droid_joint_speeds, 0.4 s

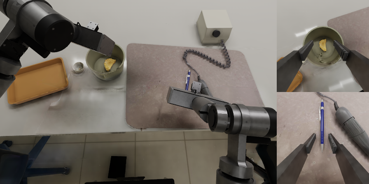R joints 117 -115 -83 -88 -33 79 11, 494 -242 22, 52 -16 -84, -31 -95 0, 32. L joints -137 -112 124 -60 -3 80 -17, 634 68 130, 46 -21 -87, -43 -90 -1, 49. Camera 269 -41 555, 41 -3 -91, -4 -100 1

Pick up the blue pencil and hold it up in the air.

[-0.01, 0.01, 0.00, 0.03, 0.01, -0.03, 0.01, 0.65, 0.00, 0.00, 0.00, 0.00, 0.00, 0.00, 0.00, 0.46]
